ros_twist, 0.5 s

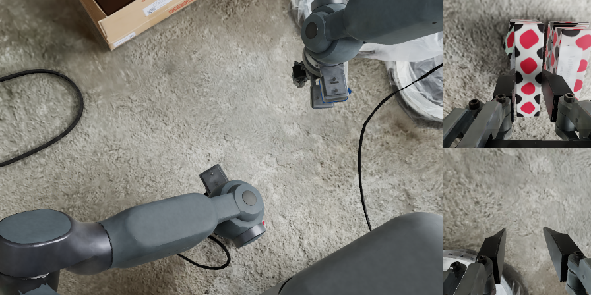R 374 -251 122, 0 1 -100, 37 93 1, 39. L 208 18 47, -1 -1 -100, 2 -100 1, 23. Camera 140 84 1476, 15 -8 -99, -48 -88 0

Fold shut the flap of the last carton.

right_twist: {linear: {x: 0.000, y: 0.000, z: 0.000}, angular: {x: 0.00, y: 0.00, z: 0.00}}
right_gripper: {position: 0.040}
left_twist: {linear: {x: -0.001, y: -0.001, z: -0.009}, angular: {x: 0.00, y: 0.00, z: 0.00}}
left_gripper: {position: 0.036}
